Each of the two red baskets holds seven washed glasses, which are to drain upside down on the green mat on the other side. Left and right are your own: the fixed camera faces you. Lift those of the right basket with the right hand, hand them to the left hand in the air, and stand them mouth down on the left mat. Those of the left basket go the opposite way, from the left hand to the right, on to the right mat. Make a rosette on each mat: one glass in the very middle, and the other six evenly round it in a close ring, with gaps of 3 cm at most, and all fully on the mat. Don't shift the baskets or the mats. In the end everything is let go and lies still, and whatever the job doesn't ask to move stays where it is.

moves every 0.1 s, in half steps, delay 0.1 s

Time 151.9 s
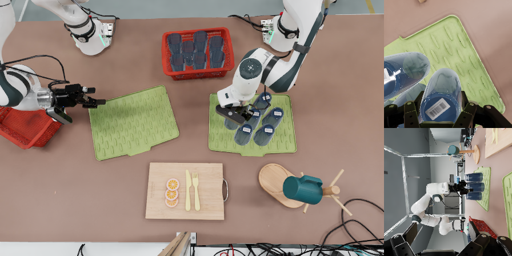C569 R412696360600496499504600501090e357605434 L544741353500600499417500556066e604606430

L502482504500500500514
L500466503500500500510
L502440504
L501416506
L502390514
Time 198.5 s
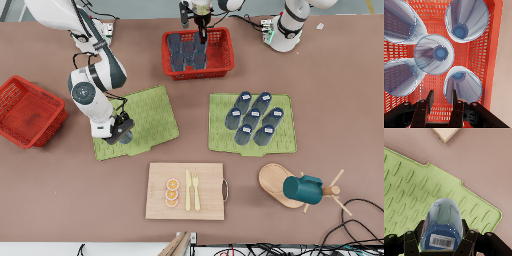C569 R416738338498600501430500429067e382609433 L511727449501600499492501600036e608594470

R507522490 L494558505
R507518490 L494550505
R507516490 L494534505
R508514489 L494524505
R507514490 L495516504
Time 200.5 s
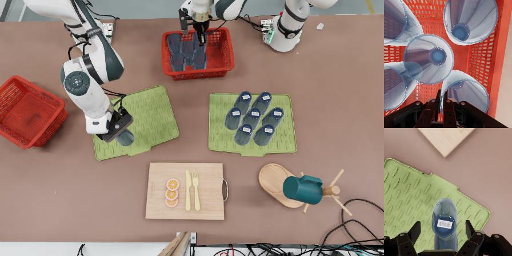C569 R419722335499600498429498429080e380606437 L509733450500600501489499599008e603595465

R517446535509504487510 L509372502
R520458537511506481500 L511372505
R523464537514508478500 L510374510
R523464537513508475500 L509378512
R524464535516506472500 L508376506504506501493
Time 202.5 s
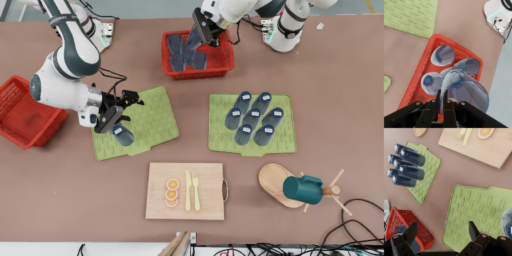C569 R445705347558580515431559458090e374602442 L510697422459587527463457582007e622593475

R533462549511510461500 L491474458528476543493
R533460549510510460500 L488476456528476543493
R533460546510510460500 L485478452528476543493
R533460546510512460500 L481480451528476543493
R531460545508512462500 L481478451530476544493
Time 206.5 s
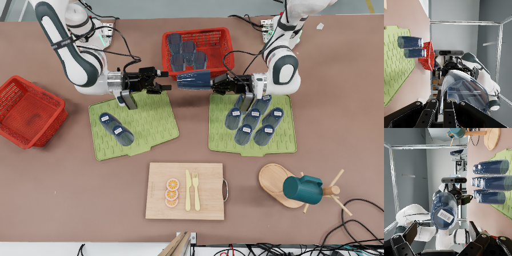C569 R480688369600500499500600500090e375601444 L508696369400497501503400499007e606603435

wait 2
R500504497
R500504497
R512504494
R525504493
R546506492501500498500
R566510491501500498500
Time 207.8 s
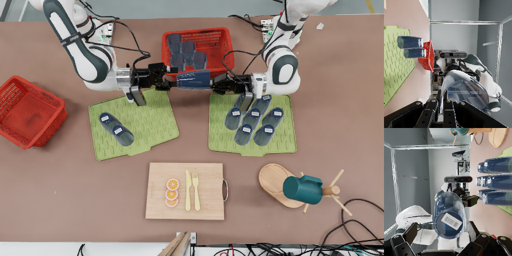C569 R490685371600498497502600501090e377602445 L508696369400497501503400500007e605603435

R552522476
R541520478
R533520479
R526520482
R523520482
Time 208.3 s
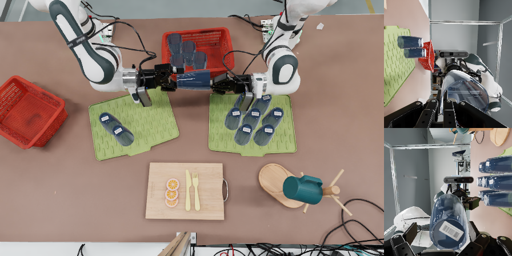C569 R495686370600498497502600501090e379603442 L508696369400497501503400500007e605603435

R521518485500498500460
R515514489500498500460
R510508493500500500460
R504502498500500500460
R499500502499500502460
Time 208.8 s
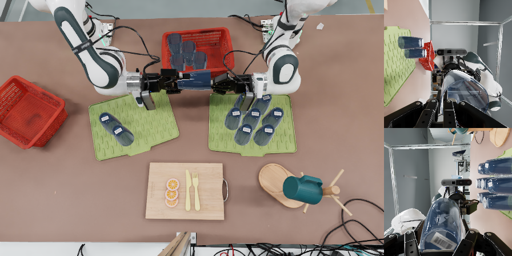C569 R498688368600497498503600501067e381605439 L508696369400497501503400500007e606602436

R498500503499500502460 L496496502
R498500503499500502460 L496496502
R498500503 L496496502
R498500503 L496496502
R498500503 L496496502
R498500503 L496496502
R498500503 L496496502500502500529
R498500503 L499496502500502500529
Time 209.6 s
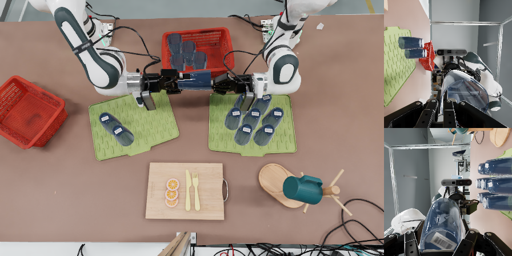C569 R498688368600497498503600500067e381606439 L509696369400497501503400500007e606602436

R483500503 L513496502500502500529
R472494504 L531502498500500500516
R448492507 L560510499
R425492507 L585514503
R402494512 L578518530494506491500
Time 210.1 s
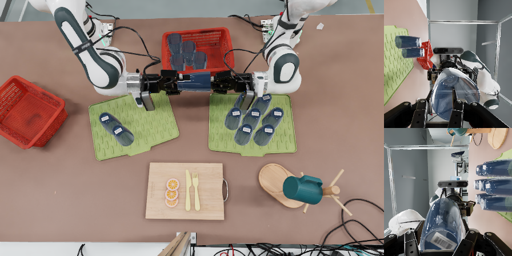C569 R497690367600499497501600500067e381605439 L510694369400496501504400501036e607602437

R388494517 L561520555489512485500
R383494524499494504490 L528520570479518477500
R388490527497490508490 L506524574474522471500
R396488530491486518490 L490528567469526465500
R405484532490482527490 L483532564468528462500
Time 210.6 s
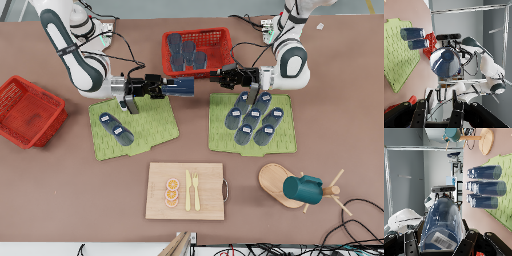C569 R480694366600505498495600497067e376603441 L515695379401505512496401510036e611599442

R410486531490480535490 L482532559467528461500
R414488529490482537490 L481534553466528462500
R416492530490482540490 L480532547467528464500
R416498530490482540490 L480532545467526464500
R416502530490484540490 L481534543468526462500
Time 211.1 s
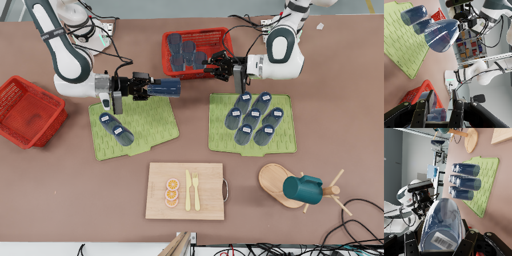C569 R466697367595529508473595484067e371599448 L509698392408529527480408534036e613596451

R417504529490484540490 L479532542471526462500
R414506529492484541490 L479528542471526462500
R414506529492484541490 L479526539470526463500
R414506529492486541490 L478526536470524463500
R415506527492486541490 L478528536470524463500
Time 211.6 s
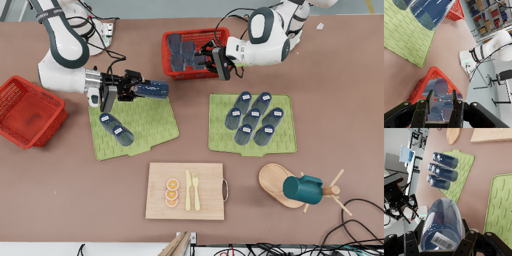C569 R453700368582555513451581468067e368596455 L503701404423554534471423557036e613594458

R414508529491486543490 L477528535470524463500
R413510531491486543490 L474526535470524463500
R413512531491486543490 L474526535469524465500
R412514532491488543490 L472524534470524466500
R414516533491488543490 L474524533470522466500
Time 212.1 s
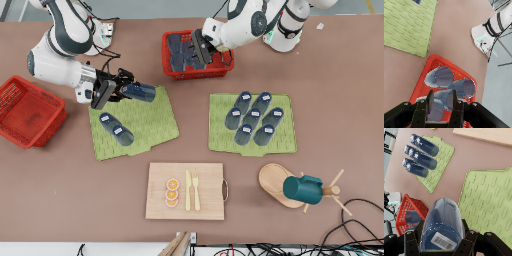C569 R440704369562577514436561453067e367595460 L498703415445576534470444577036e612594462

R412516535490488545490 L472524532470522466500
R414520536490488545490 L469526529469522468500
R412522535489490546490 L466528530469524468500
R414528533489490546490 L462530529470524466500
R414534533489490546490 L457534528472524467500
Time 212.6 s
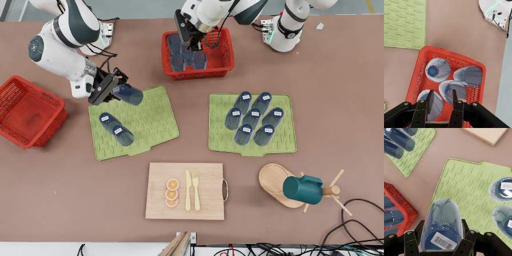C569 R427708370538592510429536440067e366594464 L494704426467592523477469592036e610594464

R415540532489490546490 L453538530473524465500
R418546531489490546490 L453540530474524464500
R420554528488492543490 L451540533476524465500
R423562528489494539490 L447540538476524465500
R429570525493498530490 L444542543483516473500
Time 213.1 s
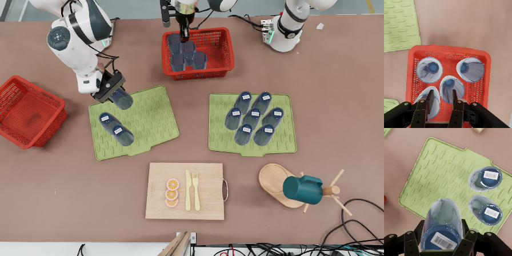C569 R417716371511599502430509429067e367594466 L488706437489599506491493599036e603596463

R436572523497502520490 L445544541490508480500
R447562518502504514490 L455544524495502486500
R453560513505506511490 L465548511498498489500
R460554510504508508490 L472550502499496492500
R463552510504508508490 L474550498499496492500
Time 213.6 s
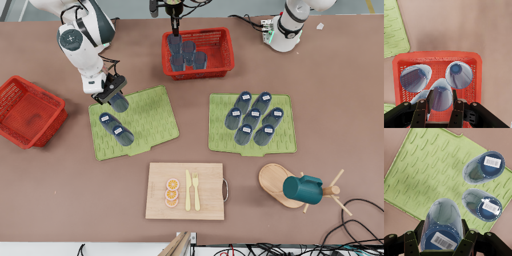C569 R412726373503600498432501427067e367594465 L481709447497600500498500600036e594599461

R465548511505508506490 L476548499500496493500
R466540512507508508490 L476542495499496494500
R466534512505506506490 L480542490499496494500
R467530511504506508490 L482544484
R466530512504506508490 L483546483
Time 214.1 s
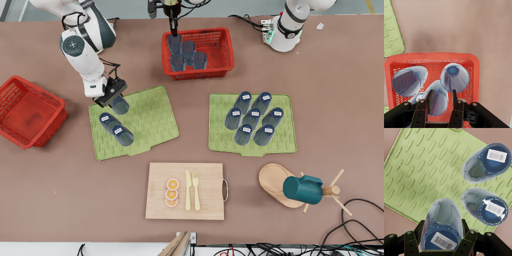C569 R410731372503600498432501427067e368595461 L479713450498600501498499600036e591600460

R466530512504506508490 L484548481
R468532514505508506490 L484548481
R468526514505508506490 L484544481
R468522514507508508490 L484538481
R471518513507506508490 L486534482
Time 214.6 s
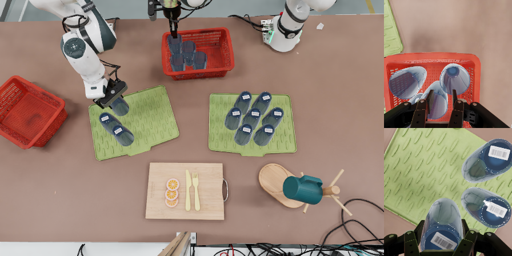C569 R410734372503600498432500427067e369595459 L479716450499600501498499600036e590601459

R471516513505506506490 L486532482
R471514513505506506490 L486530482
R471514513505506506490 L487530481
R475512511505506506490 L487528483
R483508510504504505490 L488522486
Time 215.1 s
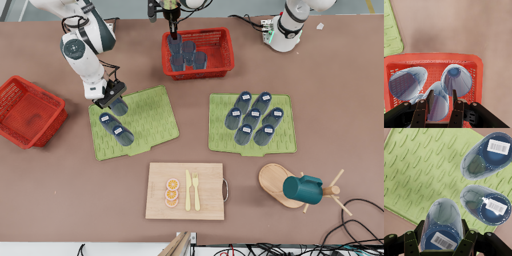C569 R408735373502600498431500428067e368595459 L478718449500600500497500600036e588602458

R491504508 L492512491
R498500506 L495502496
R502498504 L500494500
R503498502 L503492502
R502496501 L506492502
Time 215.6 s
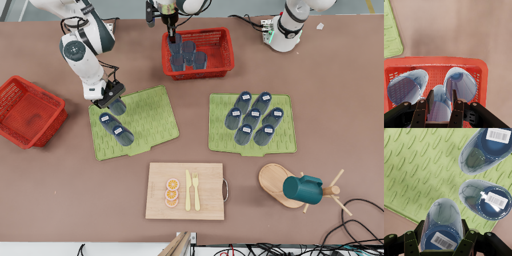C569 R406736374500600500430500429067e368595458 L476721448500600501496499600036e585603456

L509494502
L508496499
L508496499
L510496497
L508496499
L510496500
L510498500
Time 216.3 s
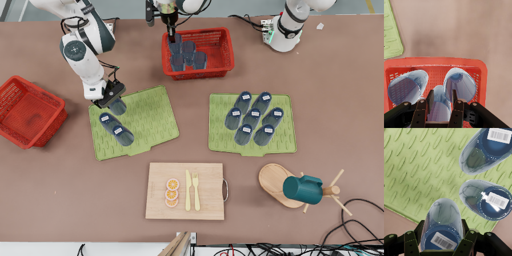C569 R406736374500600500430500429067e368595458 L476720448500600500496500600036e585603456

L509500502
L507500500
L504500501
hold
hold
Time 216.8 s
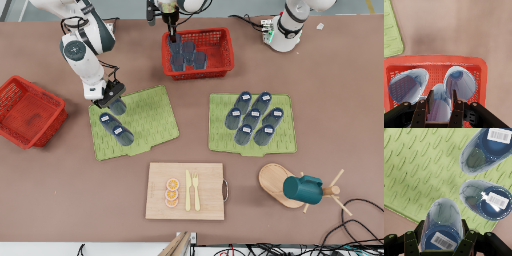C569 R406736374500600500430500429067e368595458 L477720448500600500496500600036e586603457

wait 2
R502506497 L500514500
R504514495499500502490 L500528500
R504522495 L500542500
R505528494499502502490 L494554501
R506534495 L487564501
R506538495 L482570501
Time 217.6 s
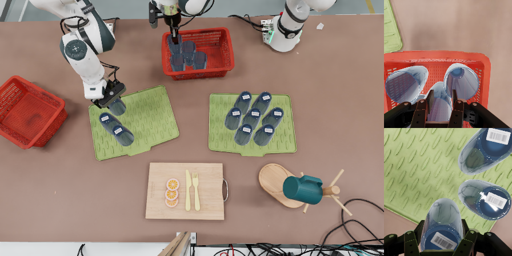C569 R406736374498600499430498429067e369595458 L480724448502600499496501600036e585603456

R506540495 L479572502
R508540493 L478570503
R508536493 L478560503
R508532493 L478550503
R508530493 L479536505
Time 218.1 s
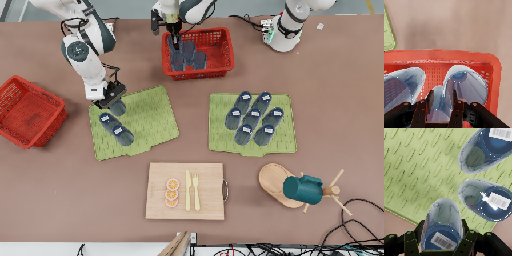C569 R406738374498600499430498429067e369596457 L480733448502600499496501600036e582606454

R508528493 L480524503
R506524495 L480518503
R504518498 L480514503
R502508497500500500514 L480514503
R501498496499500502514 L480514503
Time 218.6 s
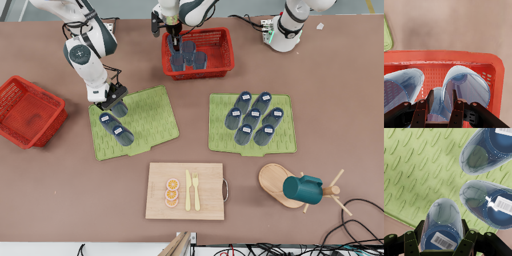C569 R406742374499600499430498429067e370597454 L480735448502600500496500600036e581606454

R501484496499500502514 L483514503502500504464
R501474496500500500510 L487514501502500501464
R500462500 L490508500502500501465
R498452506 L491502498500500500483
R495436511 L497500498500500500492
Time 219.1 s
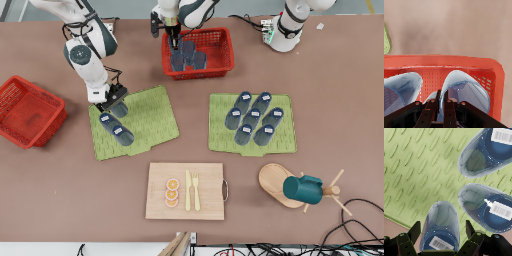C569 R407741372499600498430498429080e370597454 L478737448500600500496500600009e579607453

R494420515 L498502499500500500492
R497404518 L498486499500500500492
R500394520 L500472497
R513392522 L501442498
R524394525 L504418501
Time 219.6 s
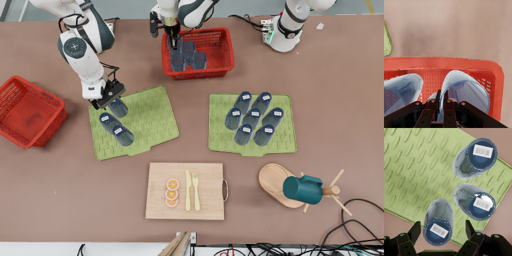C569 R406729370497600498429496430080e368595460 L477736448499600500496500600008e580607453

R533410526507498490510 L506392502
R537426524508500486510 L511374505
R535442523510502483510 L517374507
R532454521510502480500 L523376509
R532460521512502477500 L525380511504504498492
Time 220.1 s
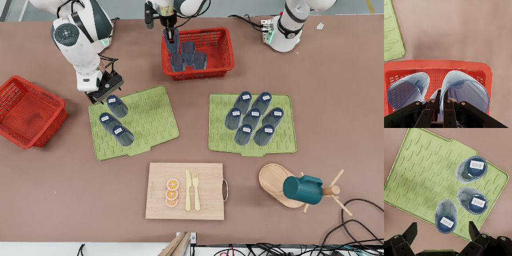C569 R411716370501600499427500432090e367593467 L474721447499600498494502600008e584604456

R529462521513502475500 L525384511507504498492
R532462521513504472500 L525384503507506498492
R537460520514506471500 L527384497506506499492
R535464520512504474500 L527402497506506499492
R540464520513504472500 L536420482512502504492
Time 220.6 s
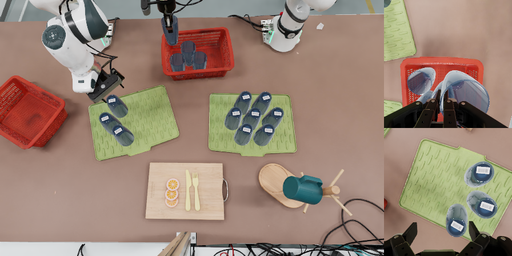C569 R416712370514599504424514437090e366593467 L475703445500600497494503600008e590601458

R547464520514504468500 L542434466516498509492
R554464517514506463500 L549452454524490518492
R557466514516506462500 L553468447529482524492
R558468513514506461500 L554480450532478531492
R560470509514506461500 L553488455531476535492
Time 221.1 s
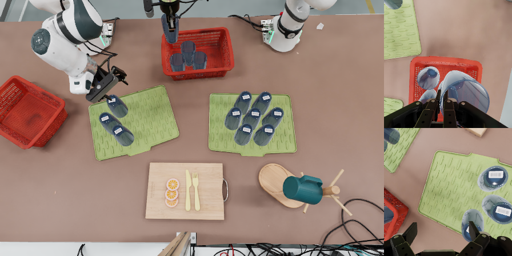C569 R424708371532594509423531444090e365593467 L478695436491599509486490599008e597598459

R561472508514508461500 L550488459528474536492
R564474505516508462500 L550488462528472536492
R563476502516506462500 L547486463528472536492
R564476500514506461500 L546486462527472537492
R564476497514506461500 L545484459527472537492
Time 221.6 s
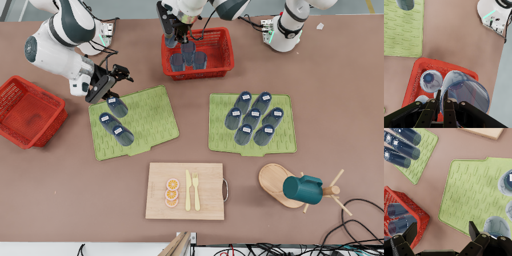C569 R432705372551585513427551454090e365594466 L482696425468591525472465589008e605596460

R564476497512508459500 L544484458527472537492
R564474497512508459500 L544482458527472537492
R564472497512508459500 L539482457527470537492
R562470496512508459500 L539480457526470539492
R564470495511508458500 L538480458526470539492
